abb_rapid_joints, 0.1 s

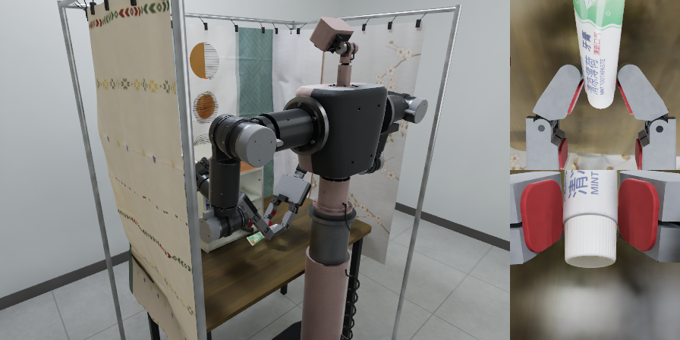R joints -83 96 88 -82 34 91 -92, 299 5 71, -5 63 -77, 100 6 -1, 23. L joints -94 -89 -93 103 -37 -106 80, 296 77 104, 0 -56 -83, 100 0 0, 106. Camera -596 848 805, 72 -60 -34, -64 -77 0
T_ROB_R: MoveAbsJ [-83.0,95.7,88.4,-82.1,33.9,90.8,-92.4], vmax, fine, tool0;
T_ROB_R: g_MoveTo 23.1;
T_ROB_L: MoveAbsJ [-94.2,-88.7,-92.6,103.4,-36.9,-105.8,79.7], vmax, fine, tool0;
T_ROB_L: g_MoveTo 105.6;

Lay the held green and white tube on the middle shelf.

T_ROB_R: MoveAbsJ [-80.3,96.2,83.6,-89.7,30.8,96.6,-83.2], vmax, fine, tool0;
T_ROB_R: g_MoveTo 22.7;
T_ROB_L: g_MoveTo 106.0;
